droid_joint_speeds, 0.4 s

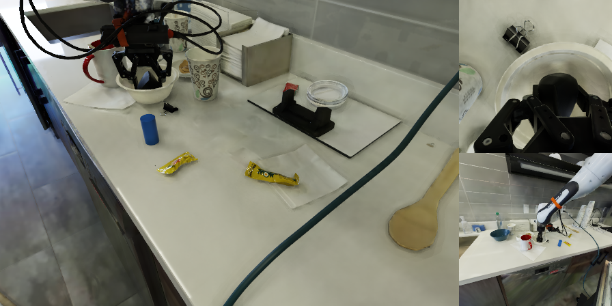R joints 29 26 -17 -119 13 143 -32, 575 120 26, -1 1 -100, -58 81 1, 53. Camera 69 -422 387, 67 40 -63, 51 -86 -1

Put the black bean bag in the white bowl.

[0.00, 0.00, 0.00, 0.00, 0.00, 0.00, 0.00, 0.86]
